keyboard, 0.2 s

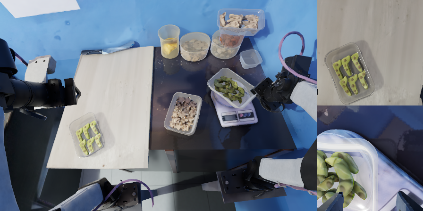R 328 614 332, -2 90 44, 62 35 -70, 44. L -324 384 240, -6 88 47, 99 1 11, 90. Camera 703, -10 89 45, 99 11 0

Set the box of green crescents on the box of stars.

R> a2 f7 w2
